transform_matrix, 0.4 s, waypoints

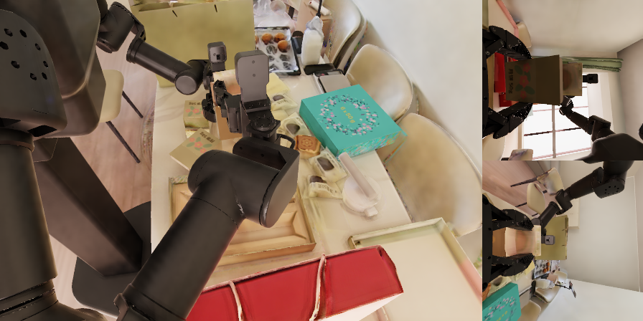R 309 12 413, -6 97 -25, 100 6 1, 47. L 304 24 302, 8 -96 27, -100 -8 0, 86. Camera 243 -513 838, 9 59 -80, 99 -15 0
right matrix: -0.021 0.998 -0.057 0.309 0.246 0.061 0.967 0.012 0.969 0.007 -0.246 0.413; gripper: 0.047
left matrix: -0.016 -0.997 0.075 0.304 0.266 -0.077 -0.961 0.024 0.964 0.005 0.266 0.302; gripper: 0.086

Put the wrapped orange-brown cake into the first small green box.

right matrix: -0.024 0.998 -0.058 0.309 0.244 0.062 0.968 0.016 0.970 0.009 -0.245 0.410; gripper: 0.043
left matrix: -0.014 -0.997 0.072 0.303 0.264 -0.073 -0.962 0.023 0.964 0.006 0.264 0.301; gripper: 0.081
